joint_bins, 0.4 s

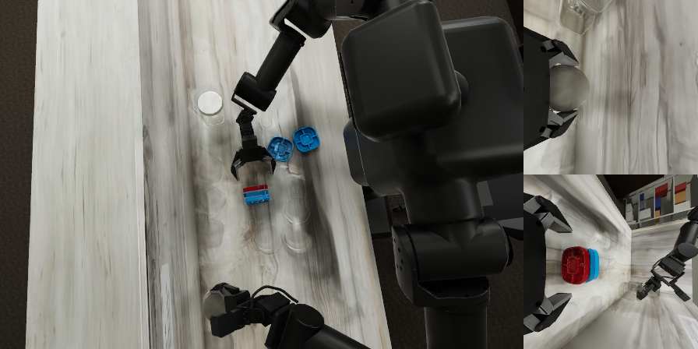R joints -17 -39 63 -86 -17 -9 41, 283 3 73, -6 90 -43, 100 6 0, 107. L joints 12 64 -21 -112 73 15 34, 442 370 141, 76 5 -64, 7 -100 0, 86. Camera 286 166 1024, -3 -19 -98, -99 12 0

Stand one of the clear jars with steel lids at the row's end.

118 115 133 132 138 107 157 255 140 130 123 99 124 126 145 176
